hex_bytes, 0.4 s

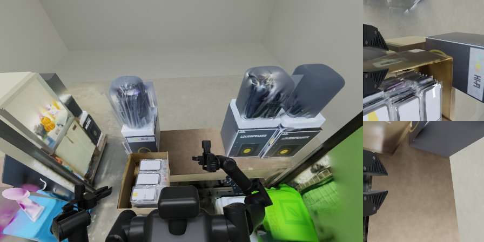R 79 1003 520, -29 80 53, 96 25 15, 27. L -501 1016 314, 29 70 65, 96 -20 -22, 31. Camera 1329, -2 75 66, 100 3 0

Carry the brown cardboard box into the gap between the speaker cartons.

88A40D9216C16EF84EC277BB9887E3954689747B80
